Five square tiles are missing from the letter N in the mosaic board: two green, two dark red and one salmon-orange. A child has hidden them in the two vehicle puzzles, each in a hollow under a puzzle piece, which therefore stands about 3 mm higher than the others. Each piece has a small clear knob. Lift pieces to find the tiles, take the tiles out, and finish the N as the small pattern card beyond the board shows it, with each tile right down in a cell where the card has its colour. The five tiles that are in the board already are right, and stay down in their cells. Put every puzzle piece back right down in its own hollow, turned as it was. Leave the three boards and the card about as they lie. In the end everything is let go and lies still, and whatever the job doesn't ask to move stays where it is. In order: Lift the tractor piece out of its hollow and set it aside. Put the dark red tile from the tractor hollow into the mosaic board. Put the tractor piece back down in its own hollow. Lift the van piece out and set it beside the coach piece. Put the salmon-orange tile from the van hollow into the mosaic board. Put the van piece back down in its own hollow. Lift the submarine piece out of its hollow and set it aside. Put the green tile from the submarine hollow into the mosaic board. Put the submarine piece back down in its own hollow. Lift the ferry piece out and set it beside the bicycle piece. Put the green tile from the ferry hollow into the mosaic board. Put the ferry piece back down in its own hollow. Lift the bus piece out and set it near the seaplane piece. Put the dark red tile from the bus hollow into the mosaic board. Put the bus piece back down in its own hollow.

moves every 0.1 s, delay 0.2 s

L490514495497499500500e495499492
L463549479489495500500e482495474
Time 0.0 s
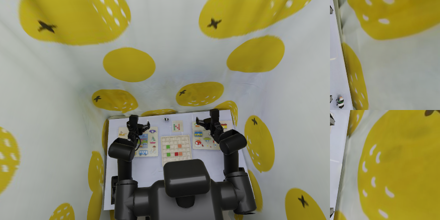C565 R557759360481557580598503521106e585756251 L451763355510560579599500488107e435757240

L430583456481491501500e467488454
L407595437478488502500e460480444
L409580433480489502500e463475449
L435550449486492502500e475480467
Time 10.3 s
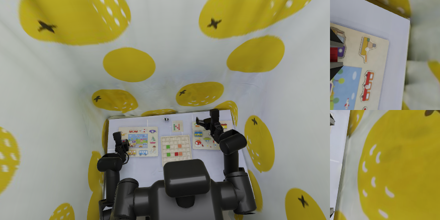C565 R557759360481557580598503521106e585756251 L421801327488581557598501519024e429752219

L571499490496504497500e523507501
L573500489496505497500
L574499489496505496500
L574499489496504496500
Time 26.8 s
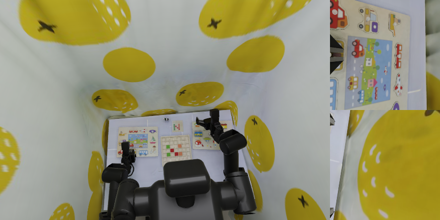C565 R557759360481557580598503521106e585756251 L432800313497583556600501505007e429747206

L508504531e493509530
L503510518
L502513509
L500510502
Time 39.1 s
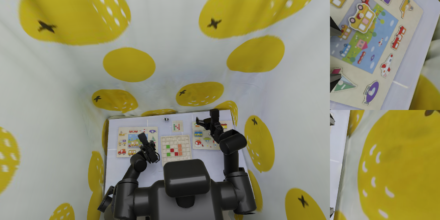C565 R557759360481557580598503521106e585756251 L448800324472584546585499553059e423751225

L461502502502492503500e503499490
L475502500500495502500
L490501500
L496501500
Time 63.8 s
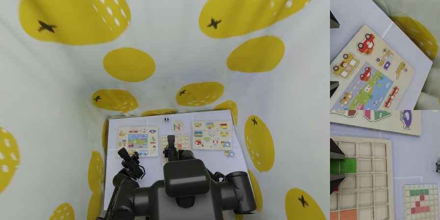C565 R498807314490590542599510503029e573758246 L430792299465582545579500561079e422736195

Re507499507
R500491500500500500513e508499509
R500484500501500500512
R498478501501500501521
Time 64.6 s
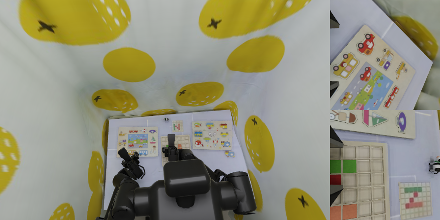C565 R498799314490590542599510503059e574758248 L430792299465582545579500561079e422736195

hold
hold
hold
R501499502e500500498
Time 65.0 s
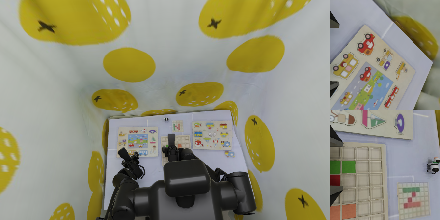C565 R498799314490590542599510503059e575758248 L430792299465582545579500561079e422736195

R507499508501502503500e503500492
R517498515503505507500e507500482
R531498519504507509500e511499473
R544499521505508509500e513497468
R557499521506509507500e515495464
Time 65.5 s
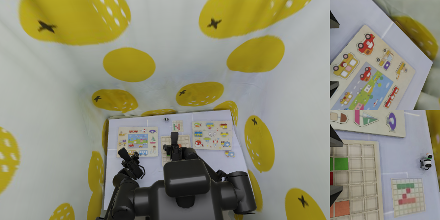C565 R503798319484587546598519499059e577757243 L430792299465582545579500561079e422736195

R566500516506508504500e515492463
R570501510506507502500e515490463
R570501504505506499500e514489465
R563500498504505497500e512489470
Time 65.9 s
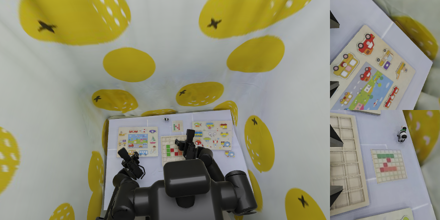C565 R526797327481581556596528492059e583755230 L430792299465582545579500561079e422736195

R550499496503503497500e510490477
R531500496e506493486
R515500498e502497494
R504500499
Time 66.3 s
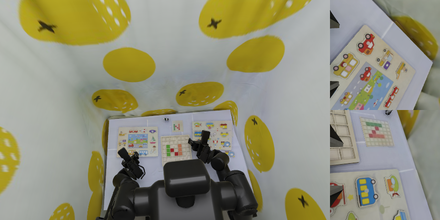C565 R546796327486579560596525489059e587752221 L430792299465582545579500561079e422736195

hold
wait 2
R504501499e500499497
R513504498501501499500e502497493
R526507497e505493488
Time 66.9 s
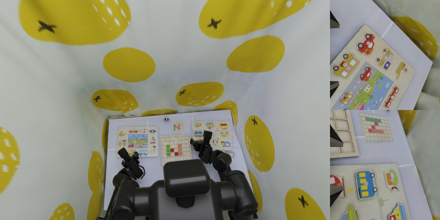C565 R547796326486579560596525489059e587751219 L430792299465582545579500561079e422736195

R538509493501501497500e509490483
R550510490502501495500e512486479
R557510485501499494500e513483475
R563509480501498492500e514480474
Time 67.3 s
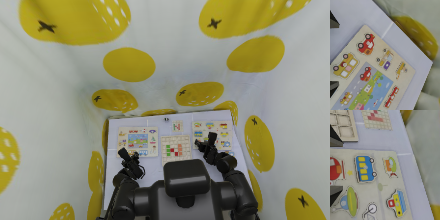C565 R560799325489577562597523490059e590747214 L430792299465582545579500561079e422736195

R566505477500498491500e515477473
R564502472499496492500e515476474
R562499472498495491500e514475476
R557497471497495491500e513475479
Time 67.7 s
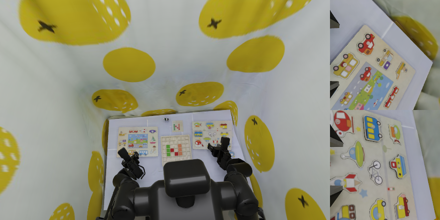C565 R584801317493578563599513495059e595739204 L430792299465582545579500561079e422736195

R549494474497495492500e511477482
R541493477497495493500e509480485
R530493482498496495500e507484489
R518495489498498497500e504490493
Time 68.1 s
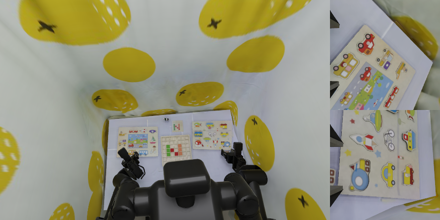C565 R604799307497580559600502503059e600731198 L430792299465582545579500561079e422736195

R508498495e502496498
R502499500
hold
hold
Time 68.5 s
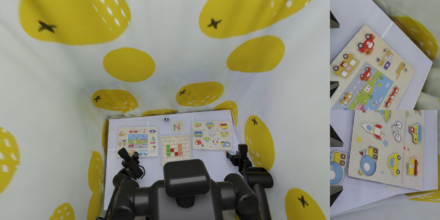C565 R608798304498581558600500504059e601728195 L430792299465582545579500561079e422736195

hold
R501505500500500500490
R501509500500500500490
R501519501500500500471
R501524502500500500476
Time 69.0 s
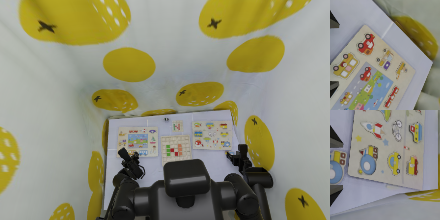C565 R608800304498581558600499504052e601729196 L430792299465582545579500561079e422736195

R499521500500500501477
R498513500500499501489
R499507500500500500488
R500503500500500500492
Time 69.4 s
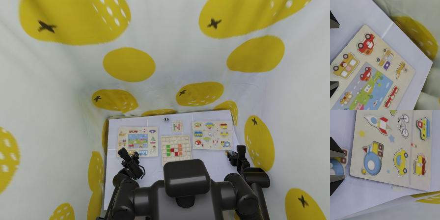C565 R609807304498581558600500505022e601730197 L430792299465582545579500561079e422736195

R500501500500500500485e504497500
R500501500500500500488e504497500
R500502499500500500493
R500502498
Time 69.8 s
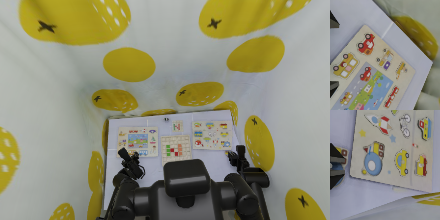C565 R609807305498581559600499505007e602730197 L430792299465582545579500561079e422736195

R500502498
R500502498
R500502498
R499502498
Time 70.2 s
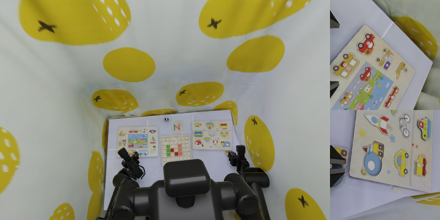C565 R609808305498581559600499505007e602729197 L430792299465582545579500561079e422736195

R500502498
R500502498
R500502498
R500502498
R500502498
R500502498
R500495499499500500495
R500488499499500500495
R500478503500500500495
R500472507501500500505
R497479517
R495488526
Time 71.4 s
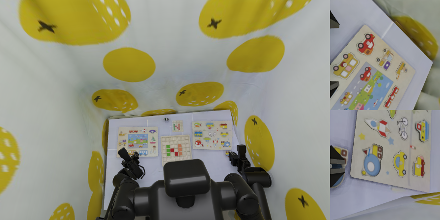C565 R608802304497582557600501505007e603730198 L430792299465582545579500561079e422736195

R491493537502499499500
R489495542503499499500
R490501535
R493507525
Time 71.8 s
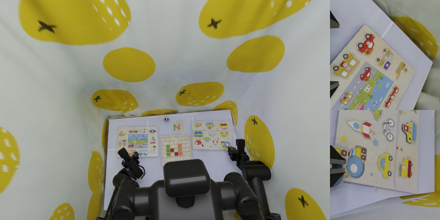C565 R605799316498582558600499505007e604735205 L430792299465582545579500561079e422736195

R497513513
R499513507
R499508502
R499501501
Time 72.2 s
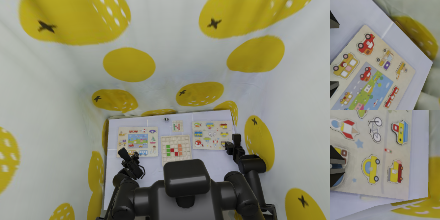C565 R604804322498581559600499505007e605739212 L430792299465582545579500561079e422736195

R500498502
R500498502
R500498502
R500498502
R500498502
R500498502
R500498502
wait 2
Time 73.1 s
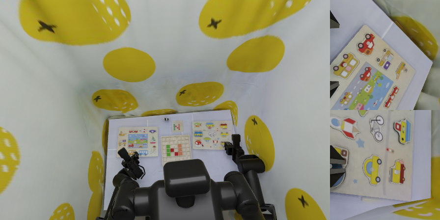C565 R603804322498581559600499505007e604739212 L430792299465582545579500561079e422736195

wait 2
R500501499
R500503499
R500504499
R499506498
R499505498
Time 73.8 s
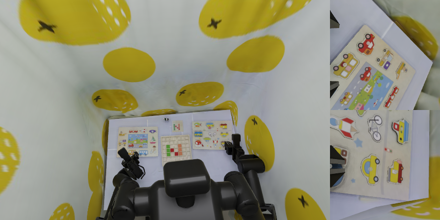C565 R604804322498580559600499505007e604739212 L430792299465582545579500561079e422736195

R499505498
R499504499
R499504500
R499503500
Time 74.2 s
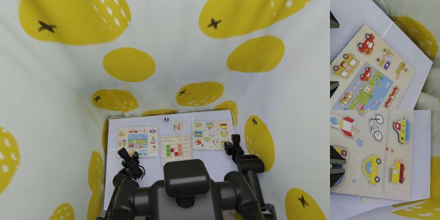C565 R604806322498580559600499505007e604740212 L430792299465582545579500561079e422736195

R499502499
R499502499
R499502499
R500502499
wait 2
R499501499499500500515
R499501499499500500515
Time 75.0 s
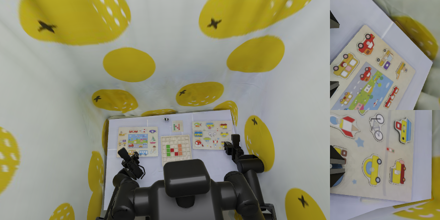C565 R604806322498581559600499505007e604740212 L430792299465582545579500561079e422736195

R499500500500500500512
R499499500
R499493500500500501520
R500488499500500501520
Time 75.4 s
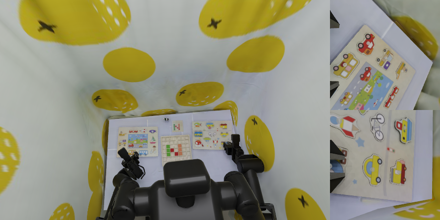C565 R603806322498581559600499505021e605740213 L430792299465582545579500561079e422736195

R501485500500500500533
R500486499500500500523
R501491500500500500515
R501497500
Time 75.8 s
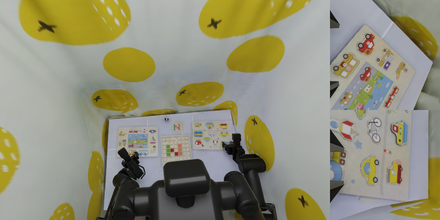C565 R603801322497581559600500506055e605739212 L430792299465582545579500561079e422736195

hold
hold
hold
R496500505
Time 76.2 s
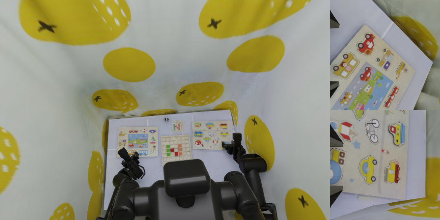C565 R603800322497581559600500506059e605740214 L430792299465582545579500561079e422736195

R492500511
R481500527
R472501540
R462498555
R457498562
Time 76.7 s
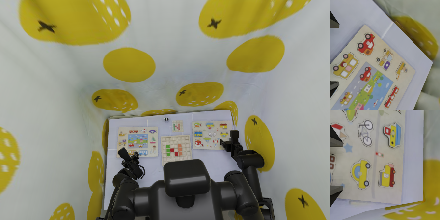C565 R598801331498581558600499505059e602745223 L430792299465582545579500561079e422736195

R459497560501500501500
R464497553
R475498536
R484498523e498500525
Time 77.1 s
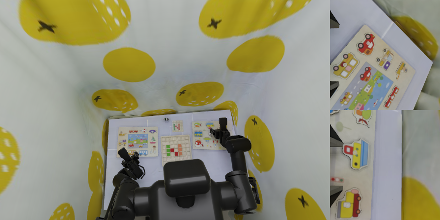C565 R582800355498581558600499505059e595753245 L430792299465582545579500561079e422736195

R494500509e504498512
R499500503
hold
hold
